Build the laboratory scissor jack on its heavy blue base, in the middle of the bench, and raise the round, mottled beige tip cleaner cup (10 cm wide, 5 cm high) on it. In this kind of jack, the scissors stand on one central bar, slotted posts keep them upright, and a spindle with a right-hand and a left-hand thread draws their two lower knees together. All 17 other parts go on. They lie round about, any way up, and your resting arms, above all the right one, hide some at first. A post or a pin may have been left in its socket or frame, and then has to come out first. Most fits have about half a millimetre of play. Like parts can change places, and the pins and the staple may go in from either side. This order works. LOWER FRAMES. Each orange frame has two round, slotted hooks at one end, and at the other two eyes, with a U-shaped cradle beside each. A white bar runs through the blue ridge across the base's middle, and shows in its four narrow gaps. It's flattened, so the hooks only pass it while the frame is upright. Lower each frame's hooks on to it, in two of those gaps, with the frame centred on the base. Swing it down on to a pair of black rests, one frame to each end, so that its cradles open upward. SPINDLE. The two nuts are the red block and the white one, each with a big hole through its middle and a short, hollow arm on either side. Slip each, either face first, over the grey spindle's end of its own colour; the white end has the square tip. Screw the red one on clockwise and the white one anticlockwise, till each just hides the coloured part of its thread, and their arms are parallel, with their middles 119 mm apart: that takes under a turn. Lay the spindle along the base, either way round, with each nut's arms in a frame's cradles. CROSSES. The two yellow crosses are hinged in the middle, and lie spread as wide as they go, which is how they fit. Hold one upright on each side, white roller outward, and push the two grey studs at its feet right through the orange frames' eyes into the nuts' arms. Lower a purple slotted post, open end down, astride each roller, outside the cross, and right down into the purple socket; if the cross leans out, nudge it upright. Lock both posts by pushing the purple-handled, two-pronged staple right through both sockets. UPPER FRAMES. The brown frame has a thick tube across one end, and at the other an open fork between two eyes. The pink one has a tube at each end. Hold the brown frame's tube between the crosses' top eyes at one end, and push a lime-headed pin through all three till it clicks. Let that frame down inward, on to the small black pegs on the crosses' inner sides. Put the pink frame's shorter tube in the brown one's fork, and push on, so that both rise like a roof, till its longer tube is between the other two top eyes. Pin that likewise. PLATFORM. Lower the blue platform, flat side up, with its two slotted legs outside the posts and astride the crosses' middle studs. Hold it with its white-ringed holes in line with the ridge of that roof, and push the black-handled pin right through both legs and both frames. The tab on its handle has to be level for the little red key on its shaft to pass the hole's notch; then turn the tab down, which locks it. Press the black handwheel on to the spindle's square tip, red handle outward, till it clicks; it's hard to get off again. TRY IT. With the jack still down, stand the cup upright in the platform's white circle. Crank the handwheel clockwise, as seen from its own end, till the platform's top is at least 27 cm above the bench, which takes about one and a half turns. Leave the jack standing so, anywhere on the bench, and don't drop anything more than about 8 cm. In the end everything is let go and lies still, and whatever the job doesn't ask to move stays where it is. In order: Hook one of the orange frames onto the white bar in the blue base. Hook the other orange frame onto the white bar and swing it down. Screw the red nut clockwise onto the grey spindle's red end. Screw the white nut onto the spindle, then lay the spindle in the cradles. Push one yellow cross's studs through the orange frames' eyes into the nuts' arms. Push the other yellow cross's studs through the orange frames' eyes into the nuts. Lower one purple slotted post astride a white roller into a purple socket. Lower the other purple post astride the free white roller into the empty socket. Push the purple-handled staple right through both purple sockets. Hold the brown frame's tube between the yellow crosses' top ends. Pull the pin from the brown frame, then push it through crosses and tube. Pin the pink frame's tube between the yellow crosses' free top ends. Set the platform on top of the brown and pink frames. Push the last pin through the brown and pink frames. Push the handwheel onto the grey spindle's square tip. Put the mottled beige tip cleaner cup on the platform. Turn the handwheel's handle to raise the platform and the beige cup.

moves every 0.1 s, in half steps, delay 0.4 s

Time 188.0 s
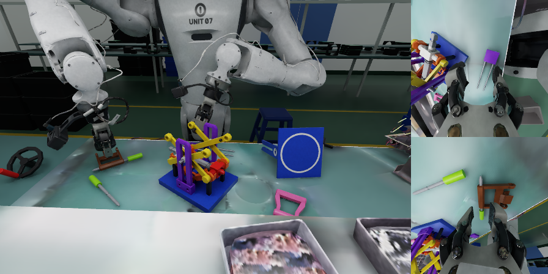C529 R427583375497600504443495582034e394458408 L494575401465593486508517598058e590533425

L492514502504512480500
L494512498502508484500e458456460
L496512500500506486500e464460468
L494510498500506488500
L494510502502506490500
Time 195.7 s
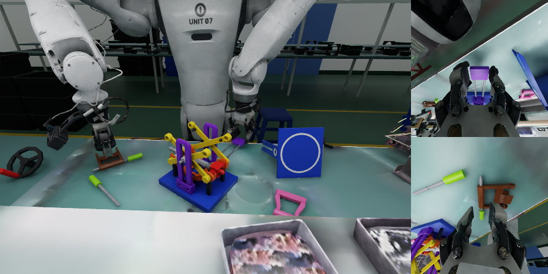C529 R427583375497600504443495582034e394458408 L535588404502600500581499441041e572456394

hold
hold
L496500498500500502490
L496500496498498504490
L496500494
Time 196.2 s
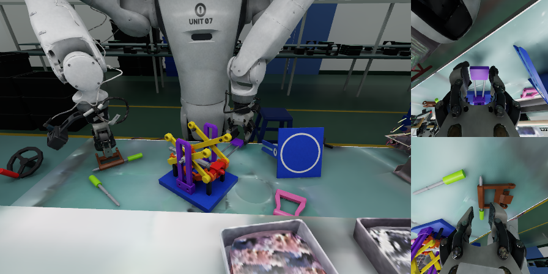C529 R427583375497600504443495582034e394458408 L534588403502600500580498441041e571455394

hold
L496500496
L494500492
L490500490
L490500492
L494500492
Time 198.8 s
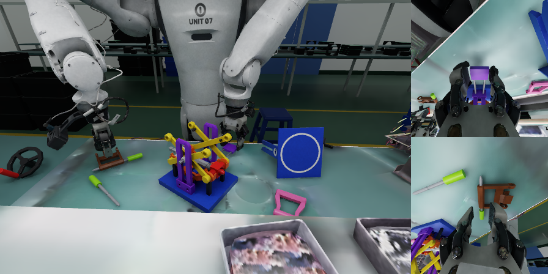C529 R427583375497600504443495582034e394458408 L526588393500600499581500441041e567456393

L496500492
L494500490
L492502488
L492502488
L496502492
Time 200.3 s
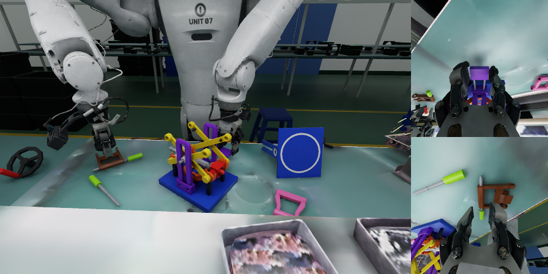C529 R427583375497600504443495582034e394458408 L521588386500600499581500441041e563457392

L494502490
L494502488
L494500488
L494500488
L494502490
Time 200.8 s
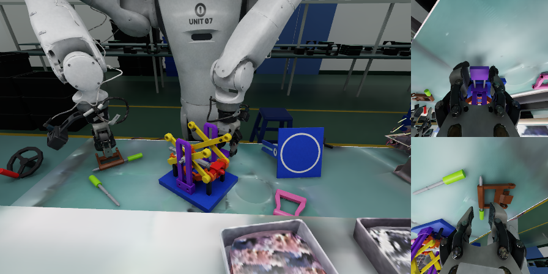C529 R427583375497600504443495582034e394458408 L519588384500600499581499441041e562457392

L494502490
L494500490
L494500488
L494502488
L494502490
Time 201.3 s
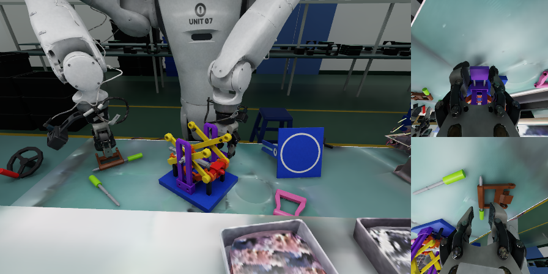C529 R427583375497600504443495582034e394458408 L517588381500600499581499441041e560458392

L496500490
L496500490
L494502488
L492502486
L494500488
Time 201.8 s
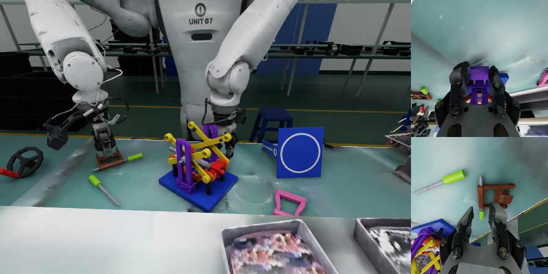C529 R427583375497600504443495582034e394458408 L516588379500600499581500441041e559459392

L496500490
L494500488
L492500486
L492500486
L496502490
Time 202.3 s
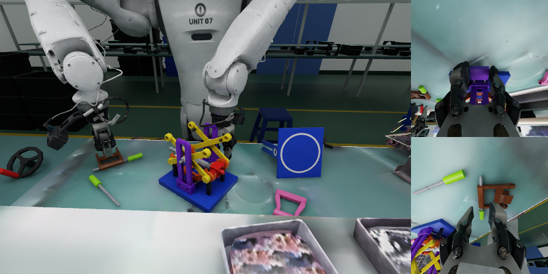C529 R427583375497600504443495582034e394458408 L514588377500600499581500441041e558459391

L498502494
hold
hold
hold
R502518502
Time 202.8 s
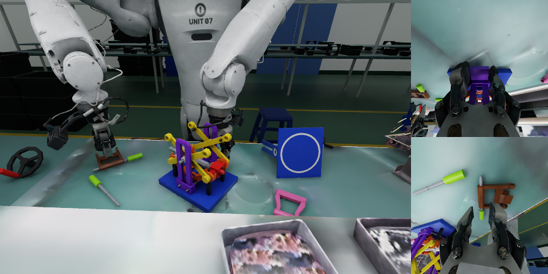C529 R427583375497600504443495582034e395459408 L513588375500600499581500441041e557460391

R504534506
R504536508
R502524504
R502520500
R500518500e514504488
R500518500e514504490
R498516502
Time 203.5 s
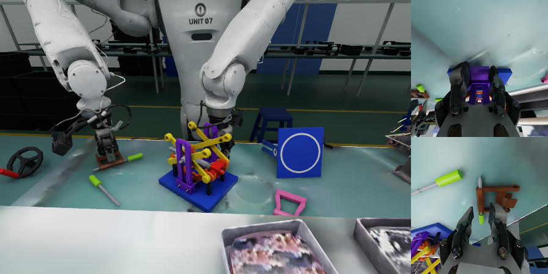C529 R428589376498600505444495582034e396462406 L513588375500600499581500441041e557460391

R498516502
R498516502
R500512502500500500490
R500508502500500500490
R500504498500500500494
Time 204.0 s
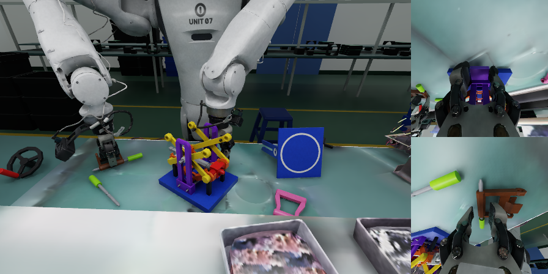C529 R428593376497600504443495582034e397464404 L513588375500600499581500441041e557460391

hold
hold
hold
hold
R502500500500500500476
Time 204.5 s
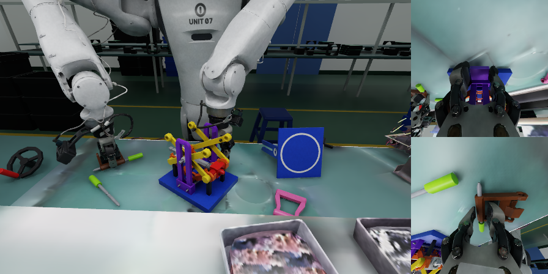C529 R428594376497600504444495582024e398465403 L513588375500600499581500441041e557460391

R500500500500500500476
R500500500500500500483
R500500500500500500483
R500500500500500500483
hold
hold
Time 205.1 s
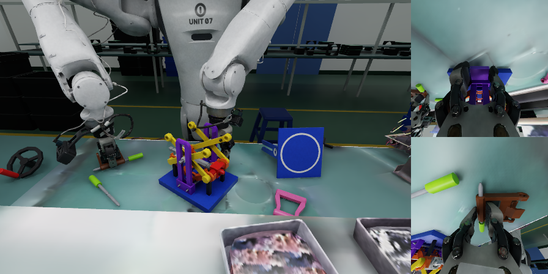C529 R428594376498600504444495582018e398464403 L513588375500600499581500441041e557460391

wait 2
R502470498500498498490 L502500498500498500514
R504440496502494498490 L502500498500498500513
R502440492500494498490 L502500498500500500511
R510458484500482496490 L508486514
R518470480504472494490 L514474526
R522474472504470494490e536478486 L514452530500498500500
R518476472504472496490e544476484 L508436530502496502500
R508482480504480498490 L504440522
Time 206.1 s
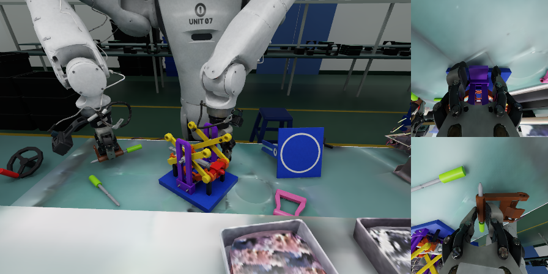C529 R429585375499600506437495577018e398459405 L513587375500600499581499441053e558458392

R508484482504482498490 L488442510500496504500
R512482482504478496490 L474436504500492506500
R516482480504478496490e534484490 L468432498500490506500
R516482480502478496490e536484490 L468434498502490506479
R510482480502476496490 L464434496502490508479
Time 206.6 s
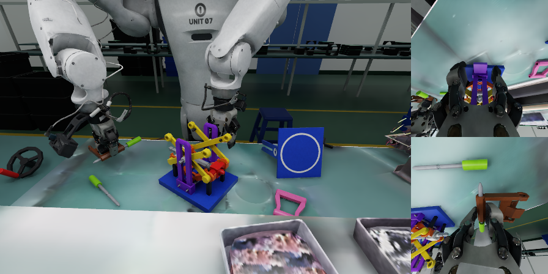C529 R434579370502599511420495560018e404455403 L515574381499600500583501444053e563449396

R510482482504478496490 L462434494500490508487
R510482480504480496490 L460436492500488508500
R514484480504478496490 L458436494502486508500e514488510
R514484482504478496490 L458438494502486508500e512492508
R516482482504476496490 L452440494502486510500
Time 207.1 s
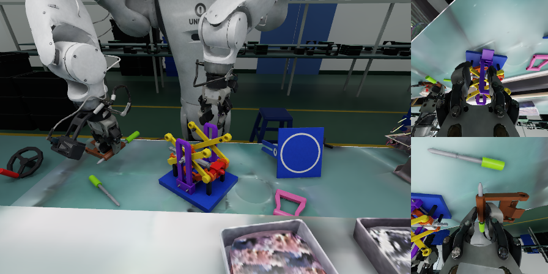C529 R438574365504599515409497542018e411453401 L507558380493600501588507453033e566441400

R516482480504476496490 L450442494502486510500
R516482480504478496490 L450444494500486510500
R514484482504478496490 L444450494500484510500
R516484482504478496490 L438454494502482512500
R516484482504478496490 L440458494502482512500
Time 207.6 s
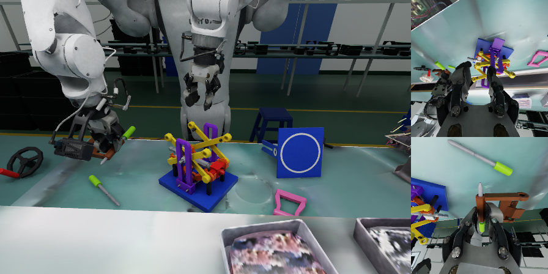C529 R441570361504598521402499521018e417452399 L496543379486599502593514466033e567438402

R518482480504476494490 L436472495504480512500
R518480480504474494490 L428482495504478512500
R514484482502478496490 L438490496504482510500e462498498
R508492490500490498490 L440504496504484512500e460500498
R502498498 L438516488500480512500
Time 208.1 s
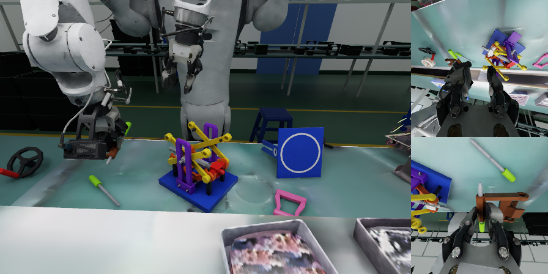C529 R445565357503597526400503500018e422453397 L481532377476597501596524483033e564438402

L442522494502480510500
L444532500504482510500
L444540498504484510500
L448542500504486510500e460526490
L466526502504490506500e470512498
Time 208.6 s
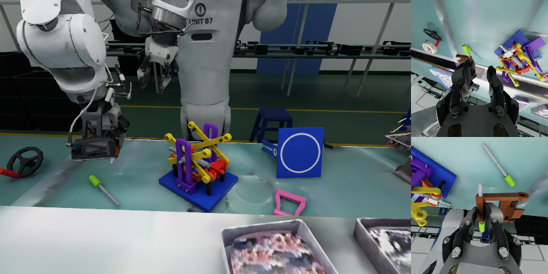C529 R447563354503596527401505491018e424454396 L465534375466594497594534502033e555441400

L480526500502494502500
L480528498500494504500
L482530502502494504500
L486524502502494502500
L488520500
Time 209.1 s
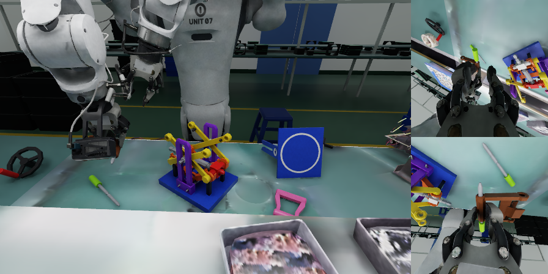C529 R447563354503596527401505491018e424454396 L455542374460591495590540514033e548448397

L488516502502498502500
L490512502
L492512502500498502500
L492512502500498502500
L492512502502498502500e502520492
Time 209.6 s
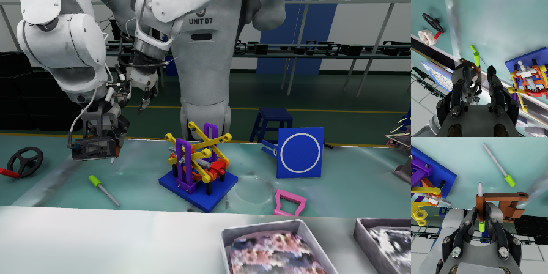C529 R447563354503596527401505491018e424454396 L451548374458591494589542518033e545452396

L492508502e504520492
L496502502
hold
hold
hold
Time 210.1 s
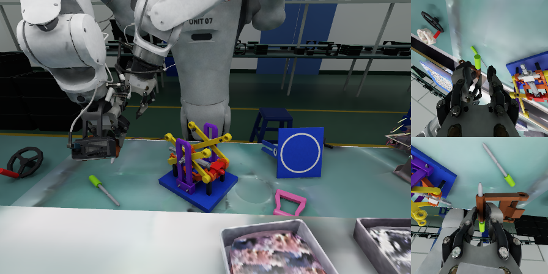C529 R447563354503596527401505491018e424454396 L450550374457590494588543520033e544455395

hold
L490514502
L484524502498500498500
L484526502
L490514502
L494514498
L494516498e498524492
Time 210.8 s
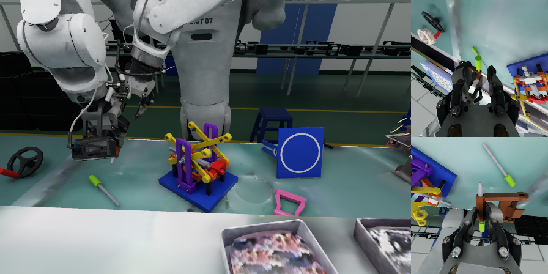C529 R447563354503596527401505491018e424454396 L448552374458590493588543520033e543457394

L494516500e500526492
L492512502
L492510500
L492512502
L494514500
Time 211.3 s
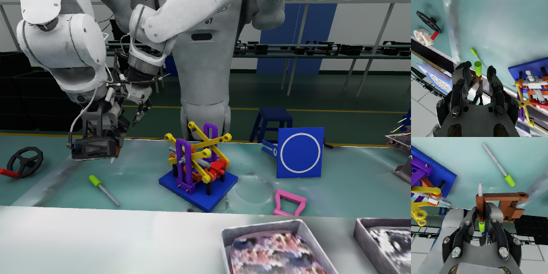C529 R447563354503596527401505491018e424454396 L446556374458590493588543520033e540461393

L498508500500500500467
L498504500500500500467e502510496
L498502502500500500480e502510496
L500502502500500500484
L502502502500500500484
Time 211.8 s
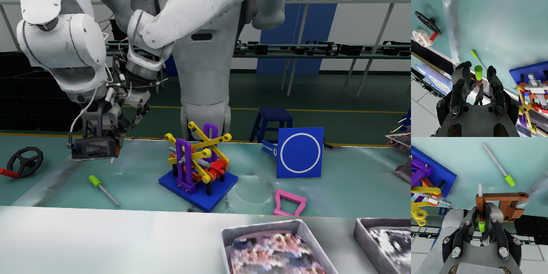C529 R447563354503596527401505491018e424454396 L445559374458590493588543520019e540464393

L502502502500500500484
hold
hold
hold
hold
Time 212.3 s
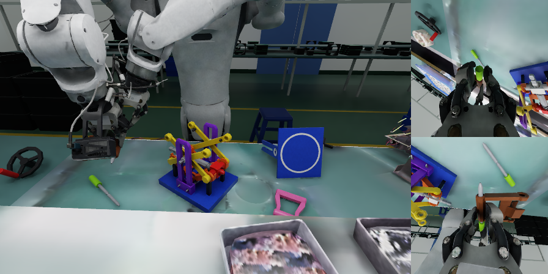C529 R447563354503596527401505491018e424454396 L444559374458590493588543520016e540465392

R500500498 L500500506
L498500510
R500500496 L498498516
R500500494 L498498518504502500490
R500500494 L498498514
R500498492 L496498516
R498498490 L494496520
R498498488 L494496524
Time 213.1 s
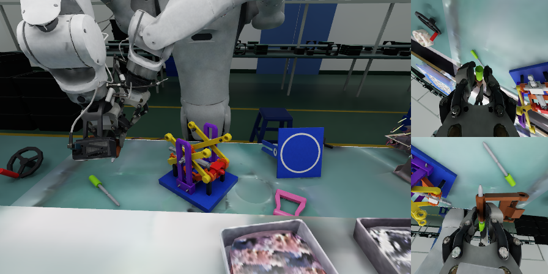C529 R447563355503596528401505491018e424455396 L445559375458590492588543520016e540465392

R498498488 L494496528e504508498
R500500492 L496500520e504510496
R500500494 L496502514
R500500496 L498502510
L498500510
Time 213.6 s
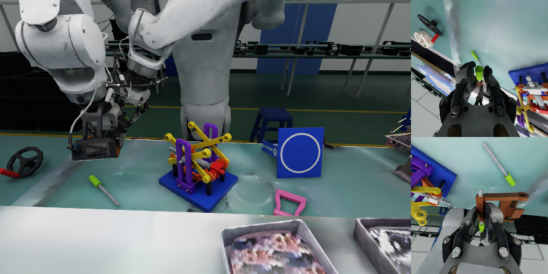C529 R447563354503596528401506491018e424455395 L444558377458590492588543520016e540464392

L498500510
L498502510
L498502508
L498500506
L498500506
L496494526
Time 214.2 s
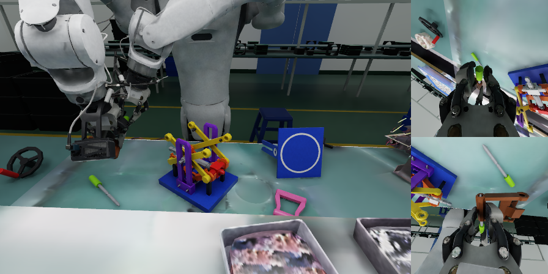C529 R447563354503596527401505491018e424455395 L444558378458590493588543520016e541465392

R500500502 L496488546
R500500504 L494484554
R500500506 L494484552
R500500504 L496488528
R500502506 L498488520e502504498
R500502506 L496486520e502506498
R500502506 L496488522498498500490
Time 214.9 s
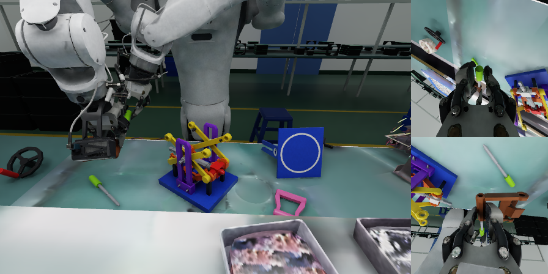C529 R447563353503596526401505491018e424455396 L443556390458591495588542520017e541464392

R500502506 L498492506
R500502504 L496492504
L496488504
L494488506
L494490502
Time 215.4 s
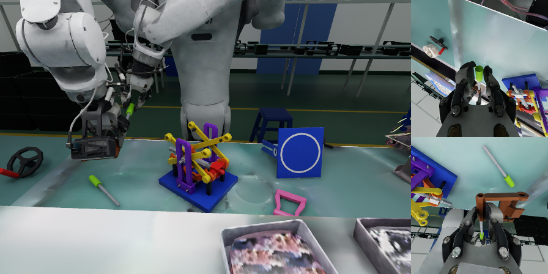C529 R447563354503596526401505491018e424454396 L443554397459591495589541520016e540464393

L496490500e502506498
L496490500e504508496
L496492500
L498494498
L498494492
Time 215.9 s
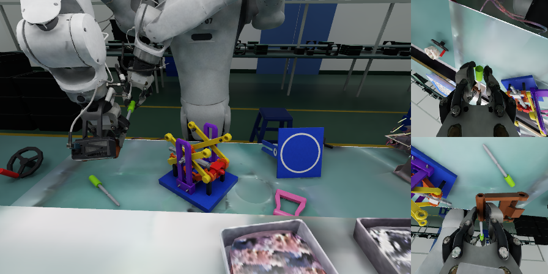C529 R447563354503596527401505491018e424454396 L442553400459591495589541520016e540464393

L496494490
L496494488
L496494488
L498494486
L498496486
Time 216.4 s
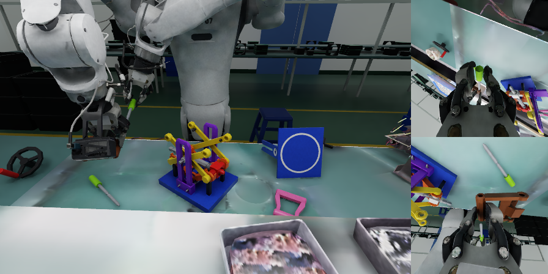C529 R447563354503596527401505491018e424454396 L442553402459591495589541520016e540464393

L498496488
L498496490
L500498494
hold
hold
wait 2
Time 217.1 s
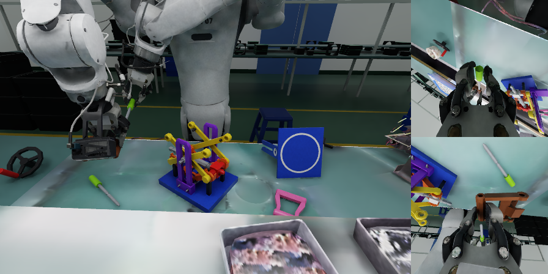C529 R447563354503596527401505491018e424454396 L442552401458591494589542520016e541464392

L508472490500496508490
L516446482500494516490
L520436478500494518490
L524440480500496520490
L528440478500496524490e586508491
L530444478500496522490e584516495
L534448482502498524490
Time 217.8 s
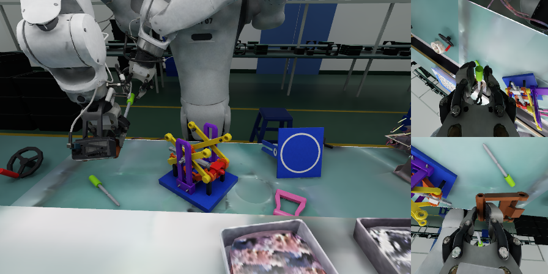C529 R447563354503596527401505491018e424454396 L444544397451587492584550523016e549462392

L540448482500500526490
L540456482498500522490
L544462488498504522490
L554464490498506526490
L548474490498504520490e584532525
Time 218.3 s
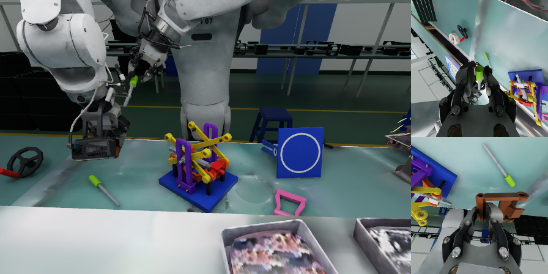C529 R447563354503596527401505491018e424454396 L452529390433573489570567524016e570463392

R506472504500488500490 L554486494496506518490e582538533
R512442506498476498490 L562490506496514522490
R514442500494476498490 L558498502498510518490
R514450502494478498490 L558510508498510514490
R514452506496474498490 L562518518496516516490
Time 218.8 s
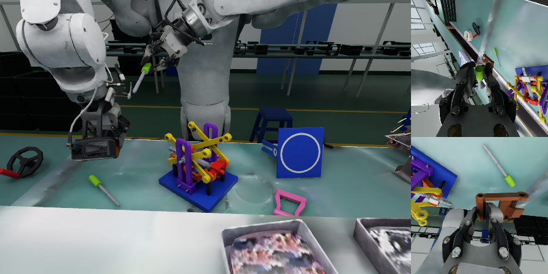C529 R447562355502596528401505488018e424453397 L464520387419558491556581517016e593468399

R516454502496476498490 L562522516498514514490
R516458502494478498490 L558530518500514510490
R514460504494476498490 L558536522500516510490e542534548
R514460504496476498490 L558540522500514510490e538536546
R514462504496476500490 L554542522500514510490
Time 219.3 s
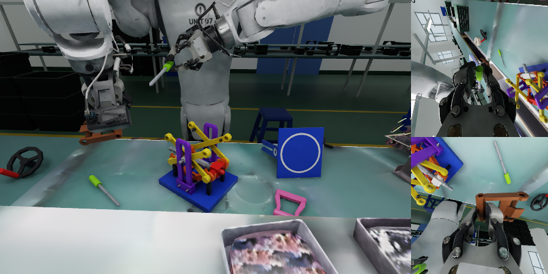C529 R450549356498597524406507467018e425445401 L479521389410544499544590506016e610475410

R516464504494474500490 L554546524500516508490
R516464504496474498490 L552546522500514506490
R516466504496476498490 L550548524500514504490
R516468504494476498490 L548550528500514504490
R516470506496476498490 L546550526500514506490
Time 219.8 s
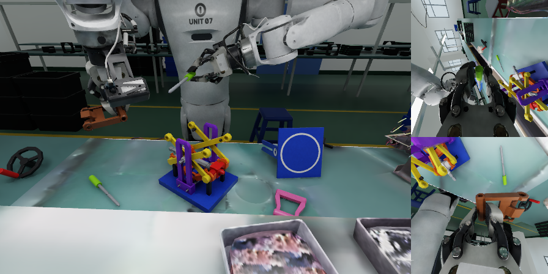C529 R454539357495598519416506447018e426439405 L493529396407535514535594497016e619481421

R516472504496476498490 L544552528500514504490
R514474504494474498490 L544556528500514502490
R514474504494476498490 L542552528500514504490
R516476504496476498490e512480518 L540556526500512504490e502528508
R516478504496474498490e514482518 L540560528502512502490e500530506
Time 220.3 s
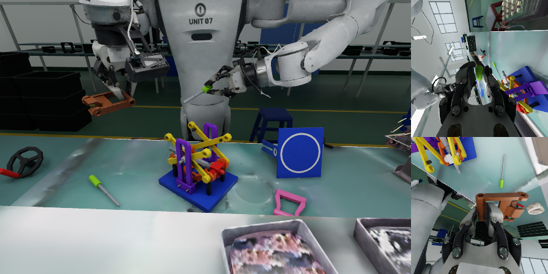C529 R457532358493599515429506429018e427434410 L505541403408531526529595489016e622485426

R512480504494476498490 L538556526502512502490
R516480504494472498490 L512544500500510502490
R522478506494466498490 L488534476502506500490
R524480506494464496490 L486516480
R524484508494464496490 L496506494
